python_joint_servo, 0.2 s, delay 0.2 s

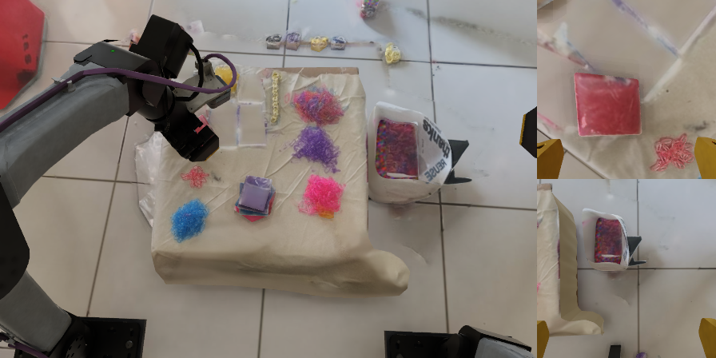R joints -13 78 97 -82 -5 -11, 278 -359 292, 45 -1 -89, -2 -100 0, 93. L joints -21 110 82 -50 8 25, 366 143 65, 13 -20 -97, -74 -68 4, 80. Camera 70 -11 716, 31 2 -95, 4 -100 -1
right.servo_j([-0.231, 1.358, 1.685, -1.436, -0.094, -0.189])
right.gripper.move(0.093)
left.servo_j([-0.375, 1.921, 1.431, -0.881, 0.144, 0.439])
left.gripper.move(0.080)

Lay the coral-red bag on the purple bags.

left.servo_j([-0.363, 1.943, 1.426, -0.844, 0.107, 0.429])
